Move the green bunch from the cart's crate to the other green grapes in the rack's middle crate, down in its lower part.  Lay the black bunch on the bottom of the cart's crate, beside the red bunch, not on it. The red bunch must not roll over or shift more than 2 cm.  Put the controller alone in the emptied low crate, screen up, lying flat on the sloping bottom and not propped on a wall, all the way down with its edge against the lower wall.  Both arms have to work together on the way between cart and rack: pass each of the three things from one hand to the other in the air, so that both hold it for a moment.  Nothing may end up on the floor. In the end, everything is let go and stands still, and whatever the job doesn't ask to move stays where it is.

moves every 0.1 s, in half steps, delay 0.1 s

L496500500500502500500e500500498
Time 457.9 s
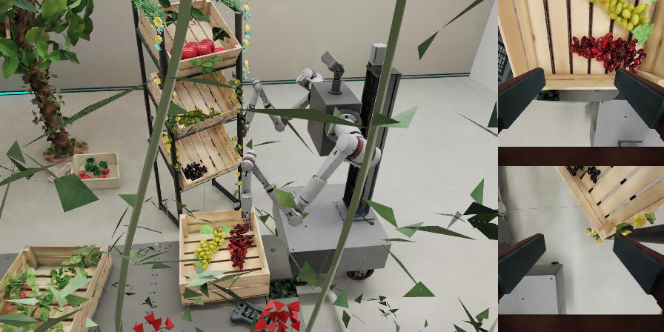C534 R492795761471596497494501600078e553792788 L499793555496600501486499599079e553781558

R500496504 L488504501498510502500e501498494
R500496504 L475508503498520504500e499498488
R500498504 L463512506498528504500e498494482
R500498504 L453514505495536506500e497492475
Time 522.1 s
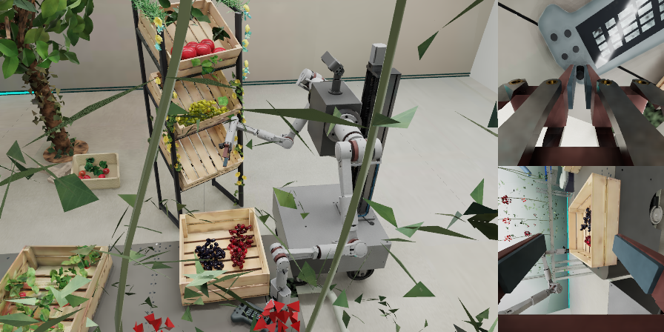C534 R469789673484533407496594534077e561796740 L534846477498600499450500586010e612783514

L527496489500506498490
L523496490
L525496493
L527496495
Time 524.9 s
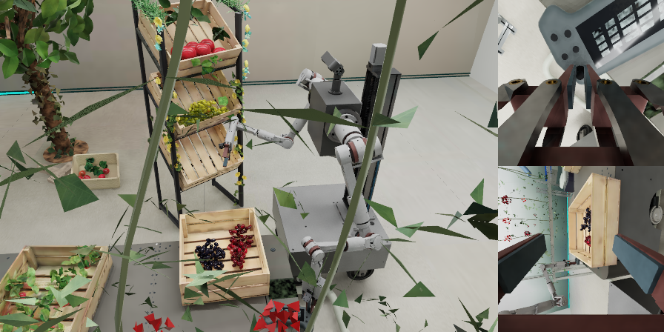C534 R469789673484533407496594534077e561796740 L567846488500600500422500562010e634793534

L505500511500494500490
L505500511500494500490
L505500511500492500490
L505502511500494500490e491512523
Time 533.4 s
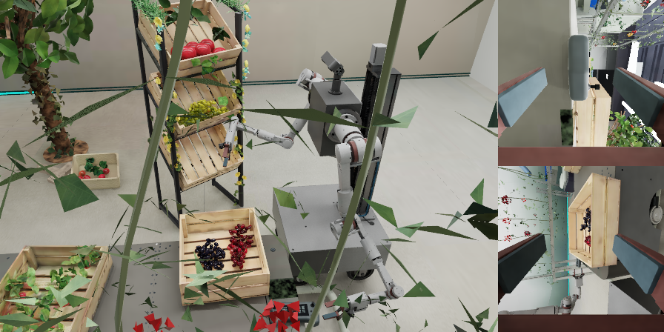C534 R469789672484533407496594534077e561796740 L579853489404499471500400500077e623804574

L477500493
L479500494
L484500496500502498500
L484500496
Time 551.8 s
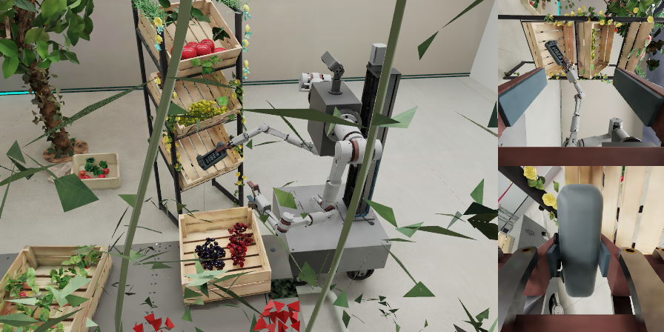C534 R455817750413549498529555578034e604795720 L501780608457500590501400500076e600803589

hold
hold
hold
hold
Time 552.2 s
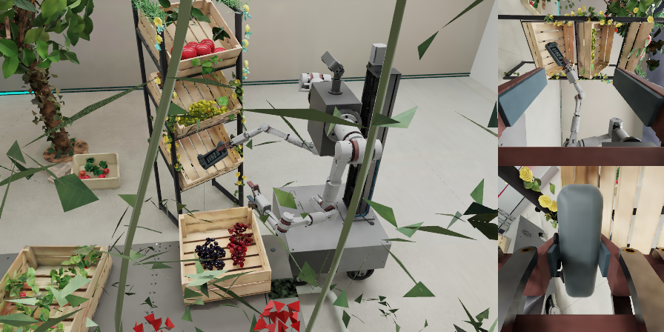C534 R455816750413549498529555578034e604795720 L501780608457500590501400500076e600803589

R492506499e499502506
R470526497500498502490e488510521
R446552496e474518539
R432574500500498502490e460524554
R427586508e453524563
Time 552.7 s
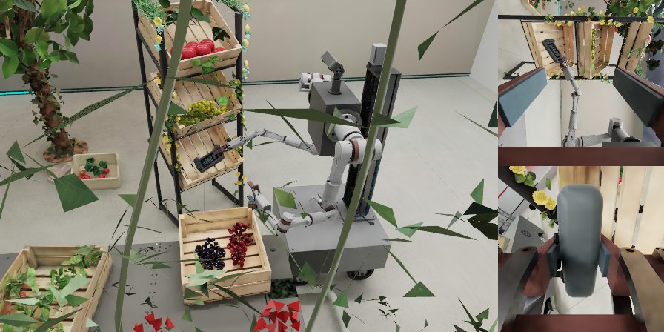C534 R443829750412547497527556578034e598799728 L501780608457500590501400500076e600803589

R431590521e449522565
R440584530502500498490e451516561
R456568531502502498490e460512550
R474542521e476506532
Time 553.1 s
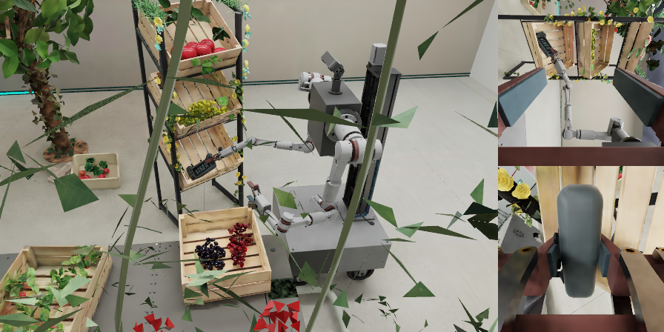C534 R433844754412548497528555579034e591802737 L501780608457500590501400500076e600803589

R489516509e489502513
hold
hold
hold
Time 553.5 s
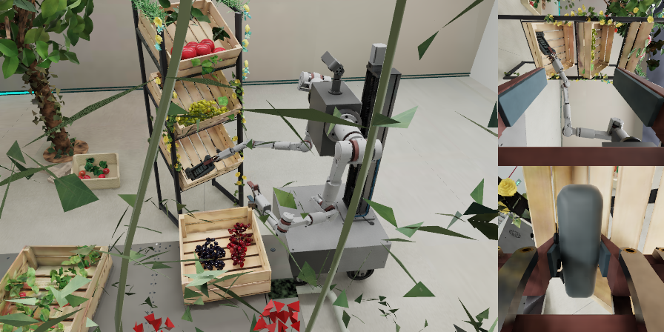C534 R432846755412548497528555579034e589802740 L501780608457500590501400500076e600803589

hold
R500502500
R500504502
R498504502
R498504504
R498504504
R498504502
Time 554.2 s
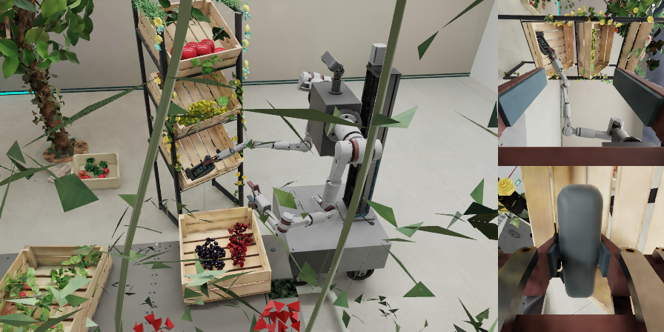C534 R431847756412548497528555579034e588802741 L501780608457500590501400500076e600803589

R498502502
R498504502e500504518
R498504502500502498490e500504520
R500504504
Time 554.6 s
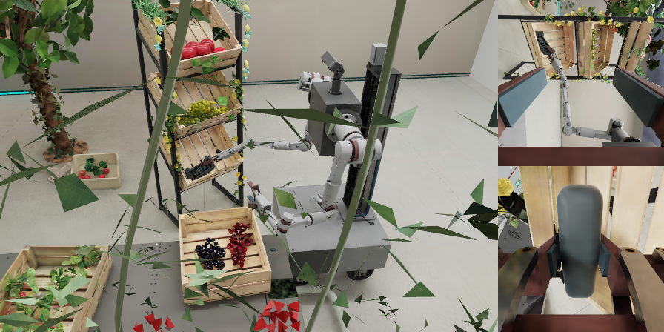C534 R431848756413549498529555578034e588803743 L501780608457500590501400500076e600803589

R500504504
R498504502
R498504502
hold
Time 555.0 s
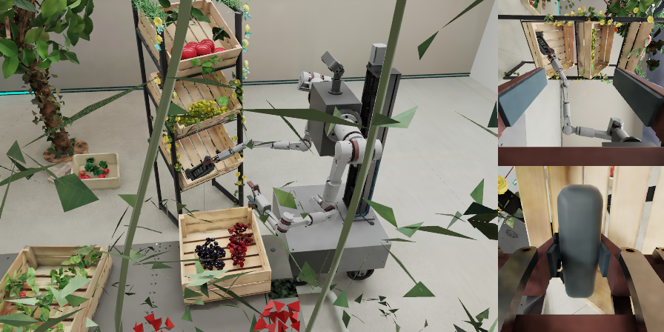C534 R431849757413549498529555578034e588803745 L501780608457500590501400500076e600803589

R498502504
R498504504
R498504502
R498504502
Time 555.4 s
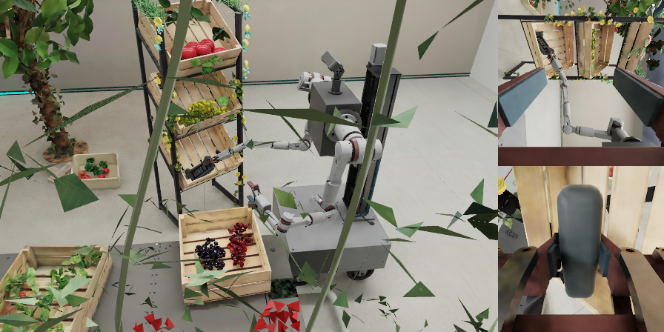C534 R430849757413549498529555578034e588803745 L501780608457500590501400500076e600803589

R498504504
R500504504
R500500500
hold
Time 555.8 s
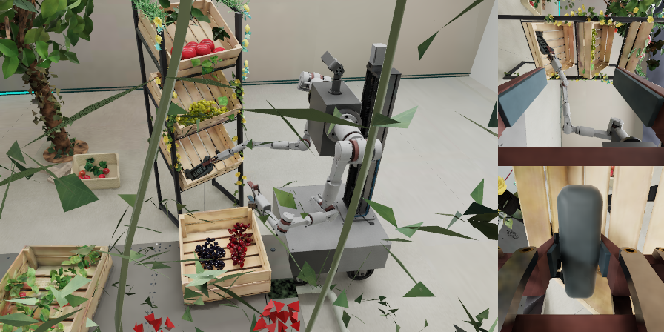C534 R430849757413549498529555578034e587803746 L501780608457500590501400500076e600803589

hold
hold
R500502502500500500540
R500502502500500500540
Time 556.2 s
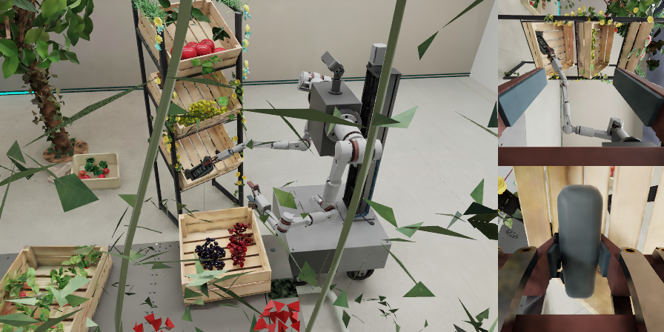C534 R429849757412548498529555578037e587803746 L501780608457500590501400500076e600803589

R500500500500500500540
R502502498500500500522
R502502500500500500507
hold
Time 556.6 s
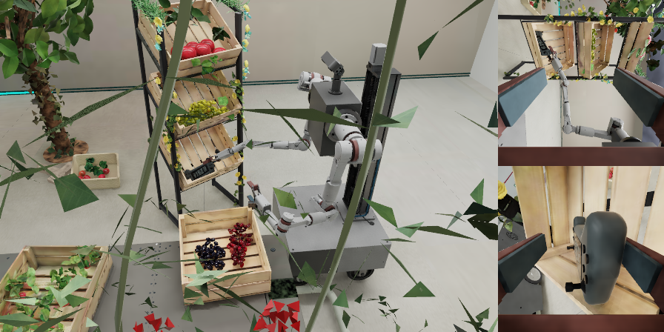C534 R429848758412548499529555578077e587803746 L501780608457500590501400500076e600803589

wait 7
R499508508500504502500
R498516518498508502500
R500522520498510502500
R500522520498510502500
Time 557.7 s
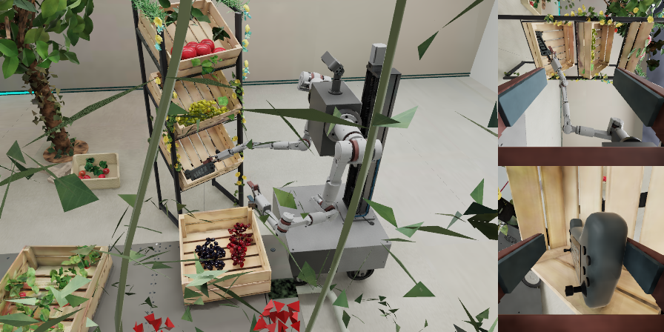C534 R429851762411546503532556577077e587803746 L501780608457500590501400500076e600803589

R500518514498508500500
R498516516498506502500
R494518517496508502500e495502511
R496522520498508502500
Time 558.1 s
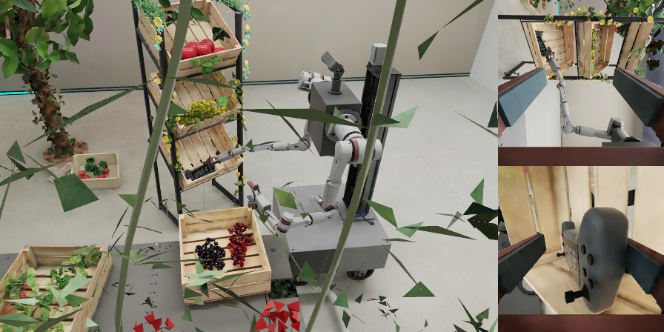C534 R429855766411546507536558573078e586803746 L501780608457500590501400500076e600803589

R496518520500508502500
R496520518498508502500
R494520517496508502500
R494520517498508502500
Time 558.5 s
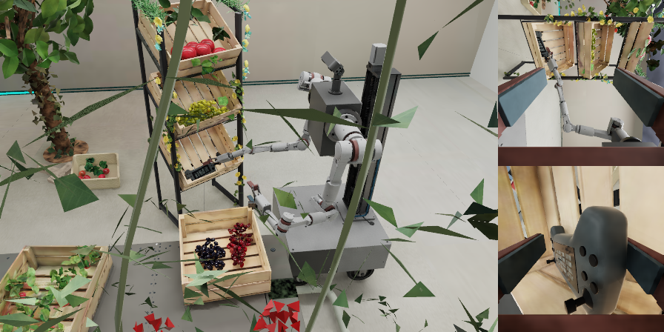C534 R428859770411545512539559571078e585803748 L501780608457500590501400500076e600803589

R494518519498508502500
R497510510
R505504509
R511502511
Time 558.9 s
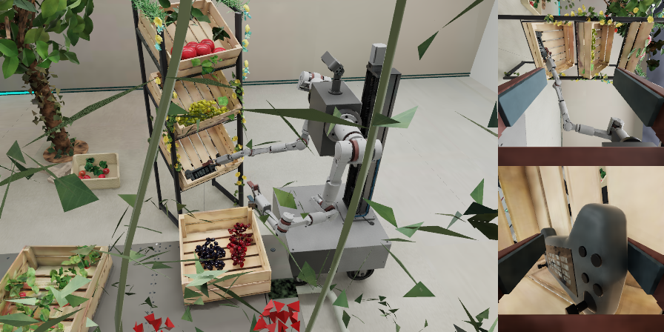C534 R427862772411544514541560568078e584803749 L501780608457500590501400500076e600803589

R513500513
R513502513500502500500
R511502511
R509502509
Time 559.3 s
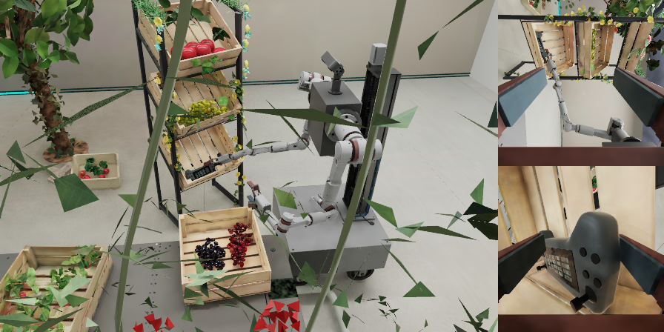C534 R430862775412544515542560568078e586804750 L501780608457500590501400500076e600803589

R509502509
R509502507
R507502507
R505502507
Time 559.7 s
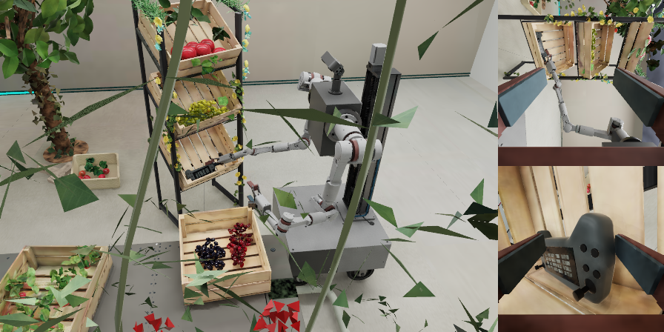C534 R432862776412544515542560568078e588804752 L501780608457500590501400500076e600803589

R505500507
R506500505
R504500504500502502500
R504502504
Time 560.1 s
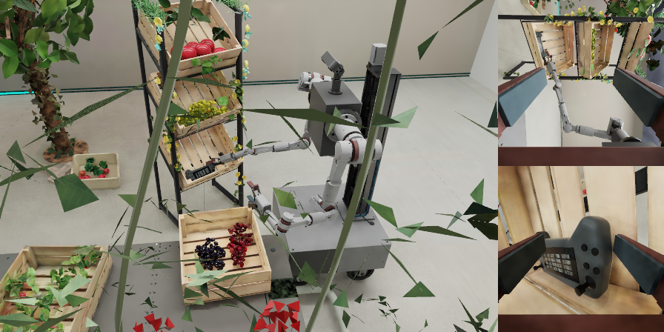C534 R433862778411544516542560568078e589804753 L501780608457500590501400500076e600803589

R504502502
R504500504
R504500504
R504500504
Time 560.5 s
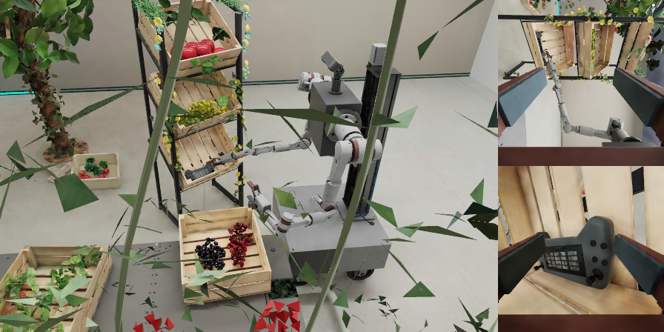C534 R433862778411543516542561568078e590804753 L501780608457500590501400500076e600803589

R504502504
R504502504
R504500502
R504500504
